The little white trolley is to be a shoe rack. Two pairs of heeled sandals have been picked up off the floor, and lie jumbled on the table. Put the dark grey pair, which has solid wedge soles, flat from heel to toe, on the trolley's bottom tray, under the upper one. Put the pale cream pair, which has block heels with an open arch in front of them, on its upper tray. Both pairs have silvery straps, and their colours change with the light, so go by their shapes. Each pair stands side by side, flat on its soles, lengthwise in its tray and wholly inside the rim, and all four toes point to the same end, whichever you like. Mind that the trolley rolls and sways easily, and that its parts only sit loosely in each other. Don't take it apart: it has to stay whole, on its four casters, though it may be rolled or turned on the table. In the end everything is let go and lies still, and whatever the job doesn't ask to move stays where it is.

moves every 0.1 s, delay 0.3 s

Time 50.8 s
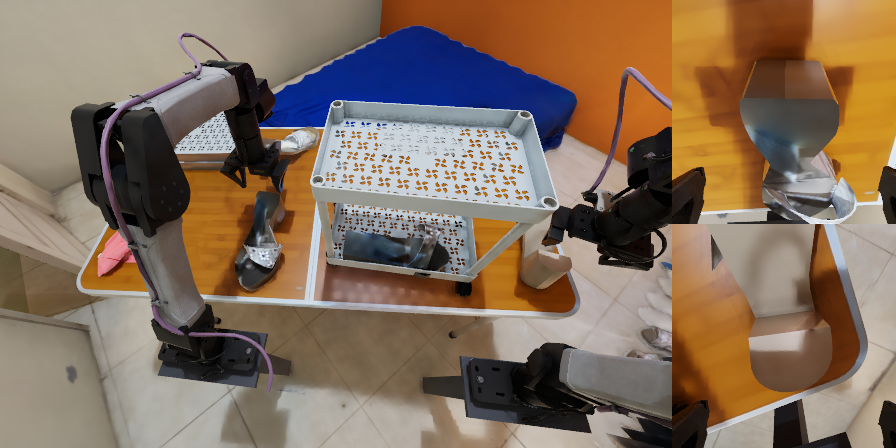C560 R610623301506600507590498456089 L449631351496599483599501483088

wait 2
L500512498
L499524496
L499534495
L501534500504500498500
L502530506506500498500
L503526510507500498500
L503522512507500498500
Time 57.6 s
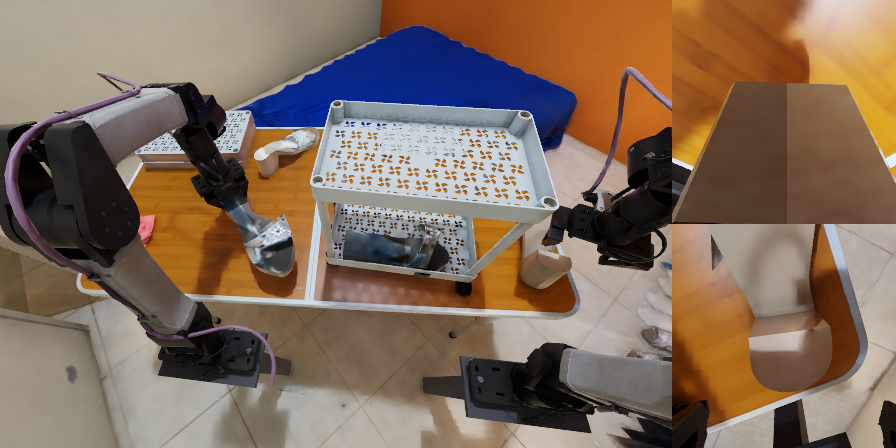C560 R610623301506600507590498456089 L434631338511598486574501567044

L497493495502469498490
L498493495502469498490
L498493495502469498490
L498493496503469497490
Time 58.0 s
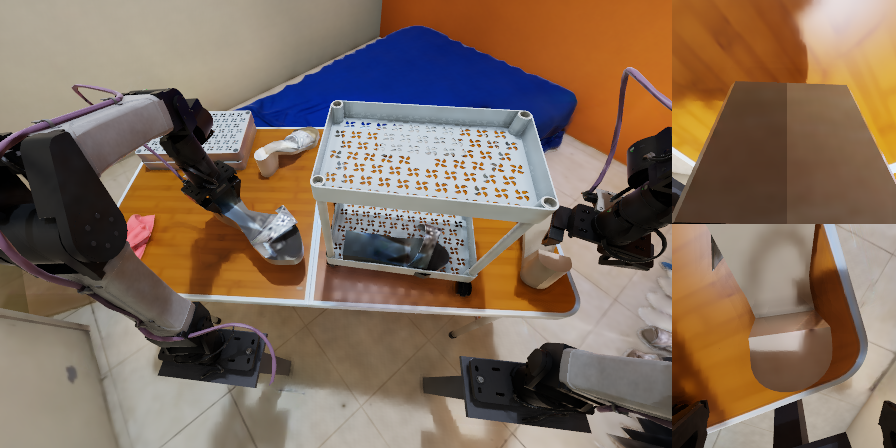C560 R610623301506600507590498456089 L431631335514598489552502585044

L499494497503469497490
L499494497503469498490
L500496498502469498490
L499497499502469498490
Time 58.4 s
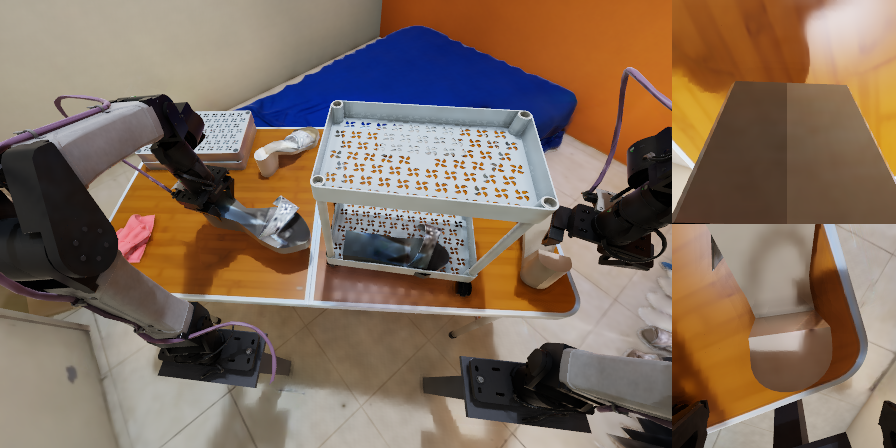C560 R610623301506600507590498456089 L429631333516599493526503597043

L499500499502469498490
L499502500503469498490
L500507501503470498490
L500511503503471498490
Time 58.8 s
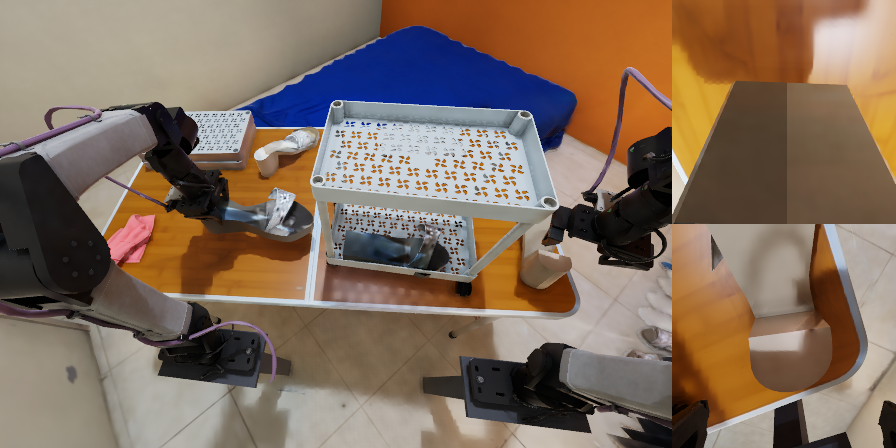C560 R610623301506600507590498456089 L428632330516599496498505600043

L500518505504475498490
L500522507504479498490
L500515509505485499490
L500513512506490499490
